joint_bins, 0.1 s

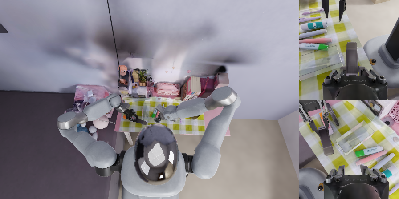R joints 36 67 -108 113 115 -19 25, 397 -24 122, 24 28 -93, 80 -60 3, 41. L joints 8 -35 60 -87 -22 1 59, 391 135 77, -18 -55 -82, -95 31 0, 33. Camera -94 15 1361, 47 2 -88, 4 -100 0

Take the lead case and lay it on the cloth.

121 130 133 121 141 136 140 97 136 133 122 133 128 122 127 0
